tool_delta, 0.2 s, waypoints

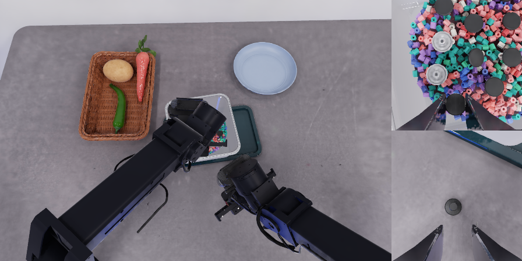R 95 731 159, -25 89 38, 81 -1 58, 23. L -16 694 268, 0 92 39, 100 1 -2, 15. Camera 774, 0 92 40, 100 0 0

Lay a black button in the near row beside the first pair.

R506501499503504497501 L489480467499500503485
